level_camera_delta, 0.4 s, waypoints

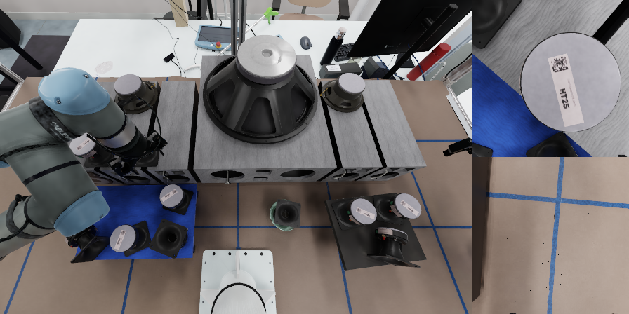R 817 624 284, 3 100 0, 100 -3 7, 88. L -261 539 210, -3 100 1, 72 2 69, 87. Camera 811, 1 92 39, 100 -1 0

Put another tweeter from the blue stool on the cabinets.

L549577417499532497501
